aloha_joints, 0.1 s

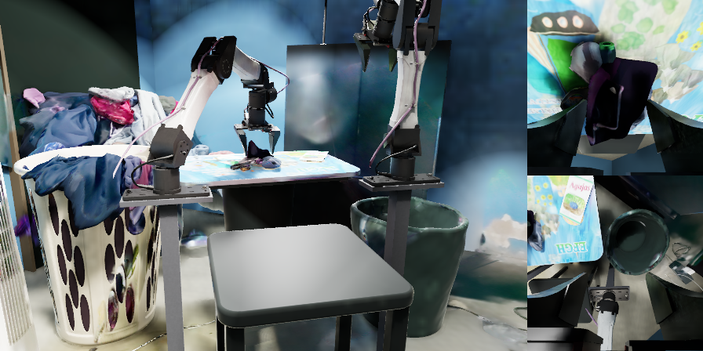R joints -12 84 111 -88 -5 -9, 269 -357 324, 49 -1 -87, -3 -100 0, 87. L joints -39 134 115 -64 -5 -41, 355 15 48, 16 -1 -99, 4 -100 2, 87. Camera -937 274 286, 95 -20 -24, -21 -98 0
[-0.679, 2.339, 2.013, -1.109, -0.095, -0.716, 1.00, -0.208, 1.472, 1.943, -1.537, -0.089, -0.159, 1.00]

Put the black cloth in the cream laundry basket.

[-0.683, 2.402, 2.036, -1.117, -0.097, -0.712, 1.00, -0.208, 1.472, 1.943, -1.537, -0.089, -0.159, 1.00]
